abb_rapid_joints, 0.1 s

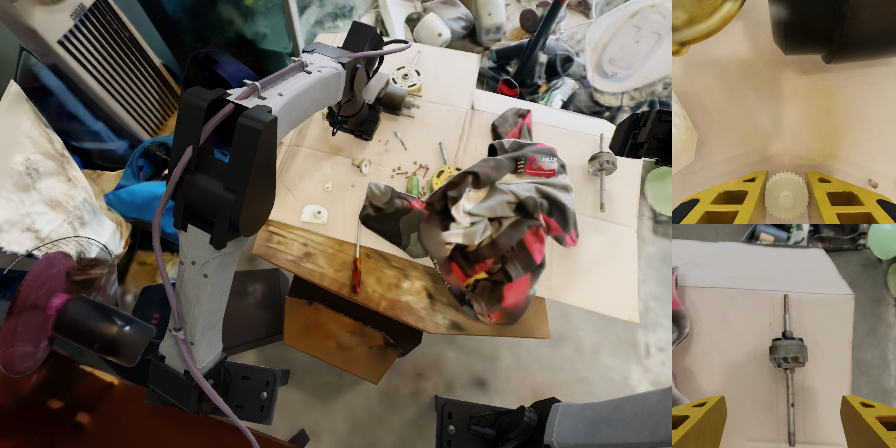R joints -24 105 80 -32 -8 -14, 438 -392 146, 56 -8 -82, -13 -99 1, 58. L joints -19 140 114 -44 1 1, 520 55 20, 31 -11 -95, -33 -94 0, 17. Camera 69 -10 618, 36 13 -92, 15 -99 -8
T_ROB_R: MoveAbsJ [-23.7,104.5,79.9,-31.7,-8.4,-13.6], vmax, fine, tool0;
T_ROB_R: g_MoveTo 57.6;
T_ROB_L: MoveAbsJ [-18.5,140.4,113.7,-44.4,0.8,0.6], vmax, fine, tool0;
T_ROB_L: g_MoveTo 17.4;

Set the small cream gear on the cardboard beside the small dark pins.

T_ROB_R: g_MoveTo 58.6;
T_ROB_L: MoveAbsJ [-19.6,141.1,115.0,-43.5,0.5,0.5], vmax, fine, tool0;
T_ROB_L: g_MoveTo 3.3;
